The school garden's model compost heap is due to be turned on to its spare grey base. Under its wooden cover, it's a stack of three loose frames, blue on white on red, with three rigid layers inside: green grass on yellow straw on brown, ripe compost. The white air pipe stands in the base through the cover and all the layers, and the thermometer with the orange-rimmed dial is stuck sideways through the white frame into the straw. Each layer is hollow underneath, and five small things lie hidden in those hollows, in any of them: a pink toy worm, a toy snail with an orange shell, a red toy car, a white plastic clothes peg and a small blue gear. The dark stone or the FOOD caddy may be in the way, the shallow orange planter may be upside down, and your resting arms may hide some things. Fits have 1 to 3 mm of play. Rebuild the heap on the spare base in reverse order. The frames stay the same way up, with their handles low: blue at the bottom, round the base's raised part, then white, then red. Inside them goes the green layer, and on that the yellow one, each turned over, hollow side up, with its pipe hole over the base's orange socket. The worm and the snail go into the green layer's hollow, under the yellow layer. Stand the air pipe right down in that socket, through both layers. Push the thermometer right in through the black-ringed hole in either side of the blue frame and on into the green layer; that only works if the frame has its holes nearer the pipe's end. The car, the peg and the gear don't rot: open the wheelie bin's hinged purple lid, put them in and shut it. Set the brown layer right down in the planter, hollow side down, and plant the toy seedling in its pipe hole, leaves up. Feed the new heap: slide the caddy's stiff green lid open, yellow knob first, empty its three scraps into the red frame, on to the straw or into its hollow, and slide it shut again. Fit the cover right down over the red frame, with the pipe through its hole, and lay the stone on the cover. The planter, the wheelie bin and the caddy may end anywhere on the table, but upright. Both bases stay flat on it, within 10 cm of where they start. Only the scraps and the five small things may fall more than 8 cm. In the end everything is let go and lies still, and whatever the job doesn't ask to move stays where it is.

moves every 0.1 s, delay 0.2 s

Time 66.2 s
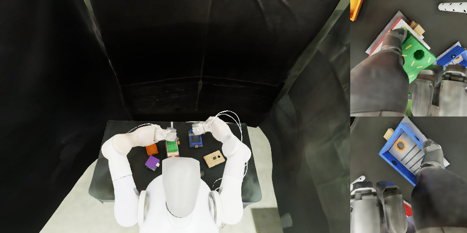C556 R543819426499587550600499503093e579728346 L492811409493586551598498518065e429712344

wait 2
L500499500
L500497500
L500495500
L500494500
L500492500
L500490501
L500485501
L500482500
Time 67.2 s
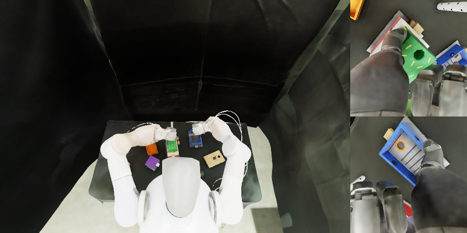C556 R543819426499587550600499503093e579728346 L492808409493586551598498518065e428710343

L500489500
L500497500
hold
hold
hold
